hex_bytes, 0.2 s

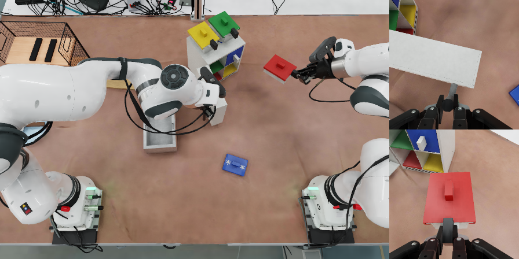R 430 837 554, -42 82 38, 67 0 74, 17. L 39 838 403, 27 94 21, 58 1 -82, 18. Camera 1044, 0 94 34, 100 0 0

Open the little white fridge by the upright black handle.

800800800800800800FF87D67D27F07FA7FA800FFF
